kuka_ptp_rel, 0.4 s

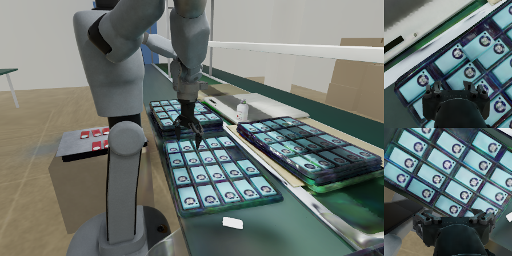R joints -117 -40 53 140 140 -32 42, 225 -221 140, 0 0 -100, 48 -88 0, 102. L joints 114 11 -51 -83 -52 41 46, 434 524 128, 15 -12 -98, -58 -81 1, 60. Camera 32 -954 523, 25 89 -38, 96 -28 0

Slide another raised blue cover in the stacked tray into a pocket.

R: GRIP(101.7)
L: PTP_REL {A1 -0.43, A2 8.81, A3 7.26, A4 -6.16, A5 -21.65, A6 0.09, A7 -16.87}
L: GRIP(59.5)
